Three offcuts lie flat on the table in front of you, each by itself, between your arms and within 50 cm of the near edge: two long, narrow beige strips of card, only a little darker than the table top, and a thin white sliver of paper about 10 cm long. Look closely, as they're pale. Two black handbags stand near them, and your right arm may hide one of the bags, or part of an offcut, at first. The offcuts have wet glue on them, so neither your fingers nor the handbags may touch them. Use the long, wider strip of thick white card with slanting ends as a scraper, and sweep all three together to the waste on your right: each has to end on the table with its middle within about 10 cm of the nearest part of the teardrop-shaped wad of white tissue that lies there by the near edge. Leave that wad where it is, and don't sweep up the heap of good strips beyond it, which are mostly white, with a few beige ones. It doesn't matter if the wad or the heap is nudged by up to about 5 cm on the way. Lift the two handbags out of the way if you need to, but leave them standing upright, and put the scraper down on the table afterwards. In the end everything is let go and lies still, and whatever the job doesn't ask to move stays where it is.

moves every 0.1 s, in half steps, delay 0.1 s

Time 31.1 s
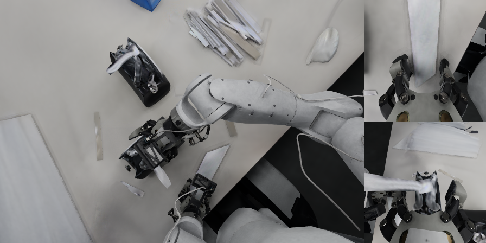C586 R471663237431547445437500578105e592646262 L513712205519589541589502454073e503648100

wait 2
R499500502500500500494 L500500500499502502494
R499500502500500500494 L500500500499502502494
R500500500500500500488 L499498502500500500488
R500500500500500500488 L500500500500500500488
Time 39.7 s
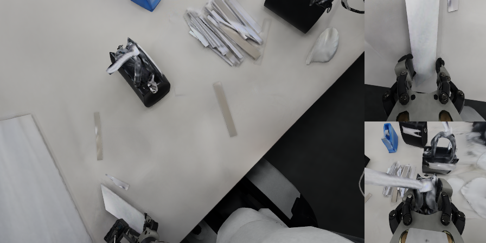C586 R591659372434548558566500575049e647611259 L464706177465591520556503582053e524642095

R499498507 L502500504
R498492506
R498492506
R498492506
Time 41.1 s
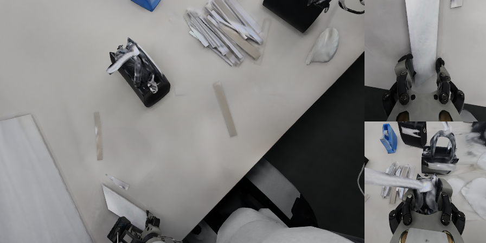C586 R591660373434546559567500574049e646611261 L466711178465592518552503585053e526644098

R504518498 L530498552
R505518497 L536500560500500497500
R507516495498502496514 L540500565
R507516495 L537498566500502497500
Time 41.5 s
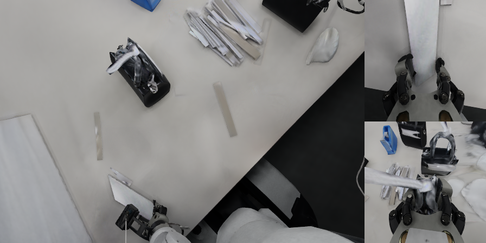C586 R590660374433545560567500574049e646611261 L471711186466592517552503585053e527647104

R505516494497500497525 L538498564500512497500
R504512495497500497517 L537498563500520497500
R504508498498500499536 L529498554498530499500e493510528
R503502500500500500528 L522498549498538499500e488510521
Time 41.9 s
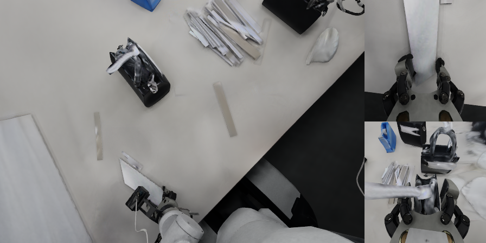C586 R591662373434547559567500574082e646611260 L479711200470593520560503580053e526650113

R525500479498500499517 L517500537498534499500
R545498460 L513500531498530499500
R552498455 L510500526498526499500
R550498450 L514498524500526500500
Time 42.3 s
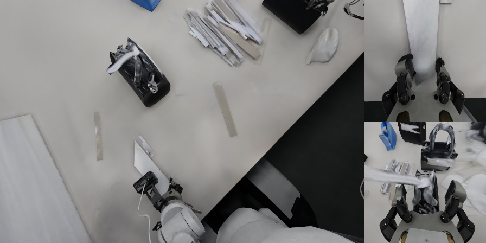C586 R597662369435547559567500574104e649613255 L484711207477594525577502563053e523652116

R551496449 L518498522499526502500e494504511
R550496450 L519500521497526500500e497504513
R532500444 L520500523498526499500
R517504431 L520500526498528499500
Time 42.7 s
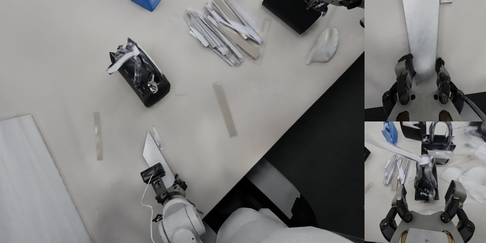C586 R606661359435547559567500574104e654616244 L487711212482594528588502548053e521653118

R508508432 L517500524497526500500
R490510438 L490484510500514503500
R471512438 L464470497503506503500
R465512438 L452464492e495500496
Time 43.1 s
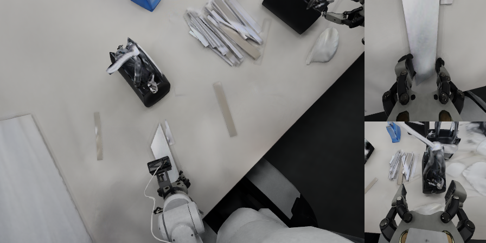C586 R608662348435547560568500574104e656619233 L490711215487595530594502535053e517654120

R464514440 L438478497503504503500e488502508
R462518439497502497500 L431492503502506501500
R461520440 L426498502
R459522439494504495494 L426498502500504503500
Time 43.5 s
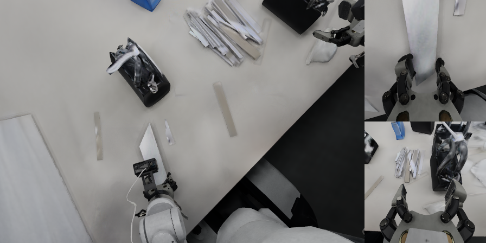C586 R600666335436548560568500573104e657621221 L478706215488594532595502531053e513654121

R461526440489508494494 L425498501502508501500
R458524441489506494495 L423498500499506502500
R460530445488508490490 L422498501499504502500
R458534443484512487491 L423498503500506503500
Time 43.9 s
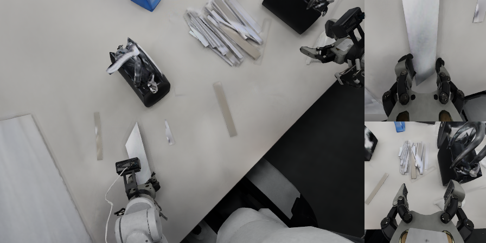C586 R593671324443555561573501568097e656621213 L465706215490594533596501526053e505655124

R459532446485512490495 L426500499500506503500
R457532448485512490491 L428500501499506502500
R459536449482514488494 L422498501499506502500e434490509
R459530452485510490494 L426496502500506503500e435488504
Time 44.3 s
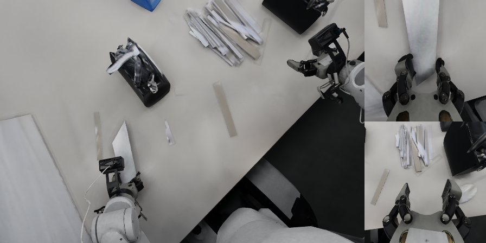C586 R588677315454565560579501561087e656622211 L453707216491594533598501522053e497655127

R458528453486510489489e490520512 L423498500499506504500
R458532451483514486494e488524521 L426498502499506502500
R454526455485510490494 L428496501499506502500
R469512475493502497500 L426496502500506500500e441478509
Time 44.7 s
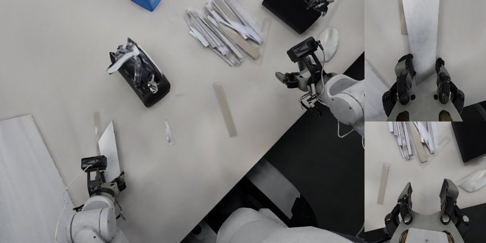C586 R580685305469578555587499550075e654625213 L438707217492594534599502516053e484652129

R486502492 L423498503500506500500e437474508
R496498499 L426498499499506504500
L438498501500506503500
L443500500499506502500
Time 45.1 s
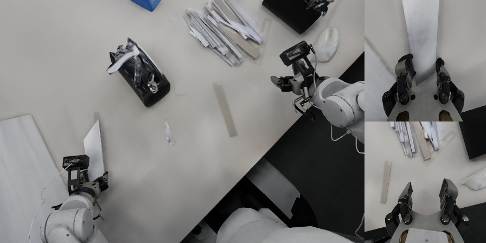C586 R578686303470579553587500550073e654626215 L426706217493594534599502513053e475648131

L446498500
L458498502500504500500
L470498502e469482503
L480506499e477486500
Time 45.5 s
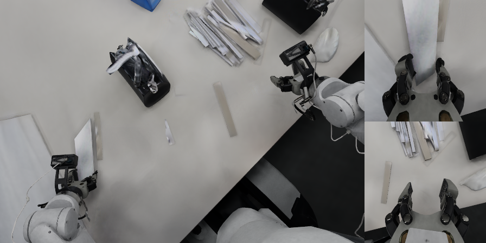C586 R578686303470579553587500550073e654626216 L417707218495594535600502509053e469645135

L487514497
L493516497
L493514499
L493512499497502500500
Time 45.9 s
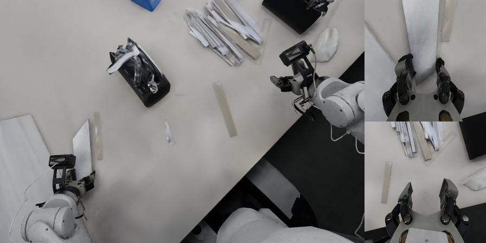C586 R578686302469579553587500550073e654626216 L414709218495594535600502509053e466643135

L494514501
L494510501
L497506500
hold
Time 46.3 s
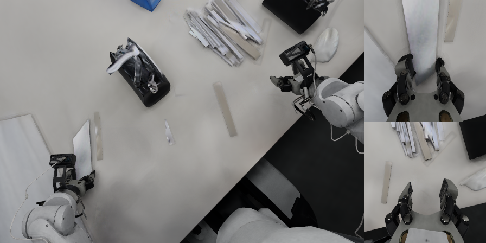C586 R578686302469579553587500550073e654626216 L413712218495594534600502508053e466643136

hold
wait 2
L510498503499514502509
L522500505499526502500
L527500504499534502500
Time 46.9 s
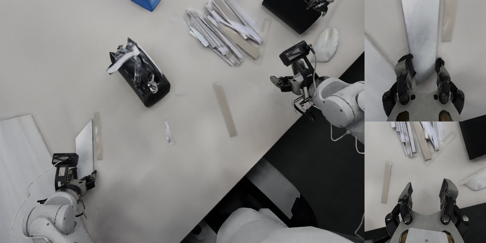C586 R578686302469579553587500550073e654626216 L414712218497594533600502504053e465643136

L529498505497538500500
L539498503497534500500
L545498498497528500500e482486475
L559500491497516500500e489492460
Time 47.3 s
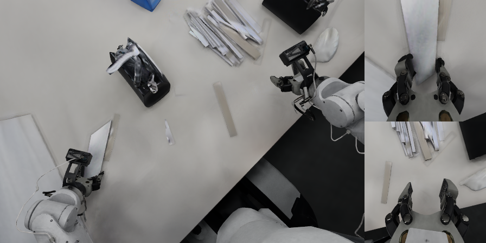C586 R578686302469579553587500550073e654626216 L422712219505595532597502477053e464642135

L563502482496506502500
L572502484497504500500
L575504481
L573502482498504499500e510502459
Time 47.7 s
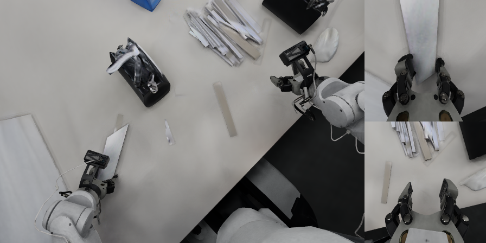C586 R578686302469579553587500550073e654626216 L434712217506595530596503472053e464642128

L573502482e507498462
L571502482497500500500
L575502483497494500500
L575502486498484499500
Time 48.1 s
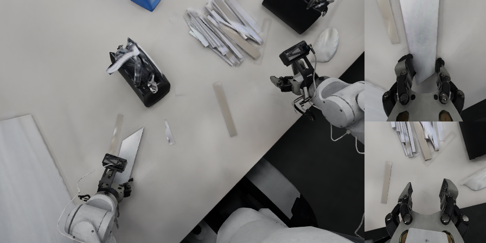C586 R578686302469579553587500550073e654626216 L446712214506596529596502472053e467643122

L577502490500478497500
L577500490501476498500e530512475
L579500491501476498500e529510477
L576502492498476499500
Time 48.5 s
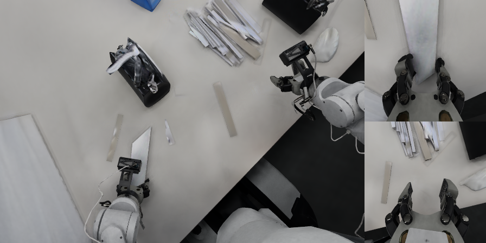C586 R578686302469579553587500550073e654626216 L462712212501596529599502489053e475646117

L579502494500476497500
L580500500500476497500
L578500499500476497500
L579498507503476497500e535514505
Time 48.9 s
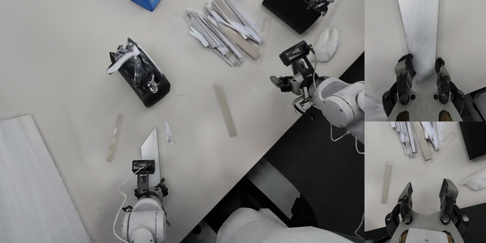C586 R578686302469579553587500550073e654626216 L475712211496596528600502508053e483649115

L578500511500474497500e534514512
L576500517500476497500
L576500523501476496500
L573502521500474497500
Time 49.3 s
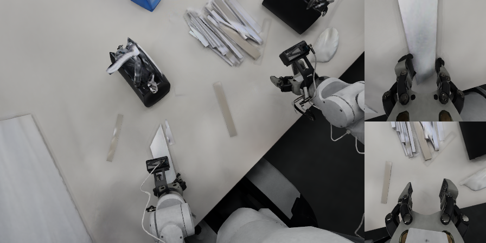C586 R578686302469579553587500550073e654626216 L489712214491596527596501527053e491652119

L573502521500474497500
L575502522500476497500
L574504523500476497500
Re498500499 L547504515498486496500e522504523
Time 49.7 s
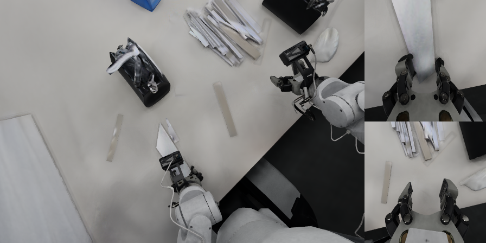C586 R578686302469579553587500550073e654626216 L501712218486596526590501543052e501655124

L546504516498494496500
Re498500499 L524502512e505502519
Re500500500 L516500505e488500511
Re500500500 Le472500506
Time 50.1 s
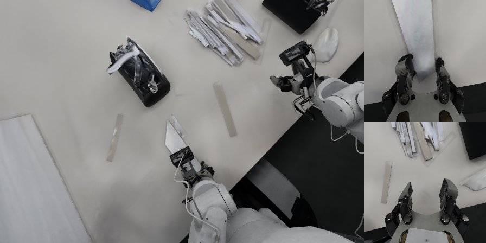C586 R578686303469579553587500550073e654626216 L510712222487596525587499549052e505656130

L520502513499496502500
Re500500500 L523502513e497500523
Re500500500 L518500507e483498515
L520500516500506500500
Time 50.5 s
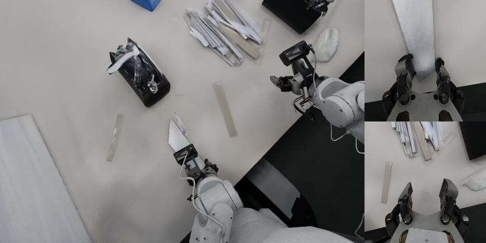C586 R578686303469579553587500550073e654626216 L513712224486596524586500551052e503656133

Re500500500 L519502515e490498522
L536500526500508500500
Re500500500 L519502518e494498526
L535500523500506500500
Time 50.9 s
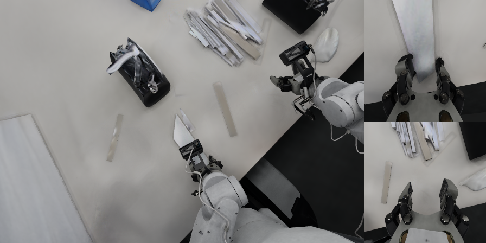C586 R578686303469579553587500550073e654626216 L517712227487596525588500548052e501655137

Re500500500 L522502515e493496525
L537500524500508500500
Re500500500 L519502518499506502500e494496526
L532500521500510500500
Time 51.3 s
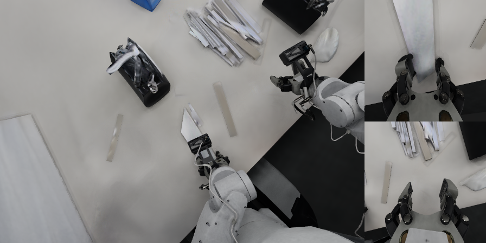C586 R578686303469579553587500550073e654626216 L524712232488596525590500544052e501655143

L532502521500514500500
L538500523498514499500
L520500513500508500500
Re500500500 L507500503e492498509
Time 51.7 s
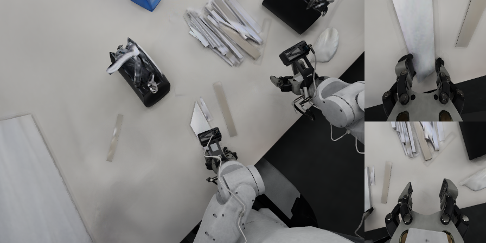C586 R578686303469579553587500550073e654626216 L530712236490596526593500536052e502654148

L510502503500506500500
Re500500500 L509502505e497498510
L513502506498506499500
L515502507498506499500
